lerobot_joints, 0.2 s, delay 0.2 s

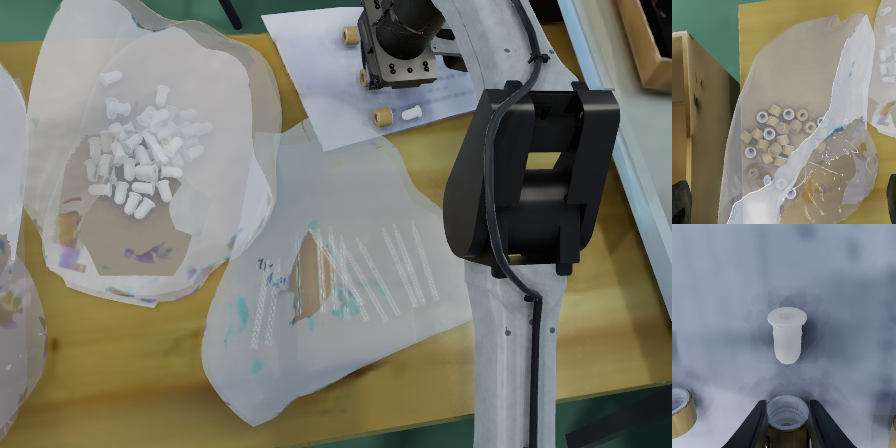R joints 2 150 139 -68 -4 83, 547 -222 25, 19 7 -98, -97 -15 -20, 20. L joints 13 77 99 -83 7 11, 279 291 314, 50 0 -87, -1 -100 0, 98. Camera 9 -5 707, 44 -20 -88, -9 -98 18
{"right_j1.pos": 2.0, "right_j2.pos": 149.8, "right_j3.pos": 138.5, "right_j4.pos": -67.6, "right_j5.pos": -3.5, "right_j6.pos": 82.8, "right_grip.pos": 21, "left_j1.pos": 12.8, "left_j2.pos": 77.0, "left_j3.pos": 99.3, "left_j4.pos": -83.3, "left_j5.pos": 6.6, "left_j6.pos": 11.3, "left_grip.pos": 100}

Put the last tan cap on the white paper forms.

{"right_j1.pos": 2.0, "right_j2.pos": 147.7, "right_j3.pos": 138.4, "right_j4.pos": -68.0, "right_j5.pos": -3.3, "right_j6.pos": 82.9, "right_grip.pos": 34, "left_j1.pos": 12.8, "left_j2.pos": 77.0, "left_j3.pos": 99.3, "left_j4.pos": -83.3, "left_j5.pos": 6.6, "left_j6.pos": 11.3, "left_grip.pos": 100}
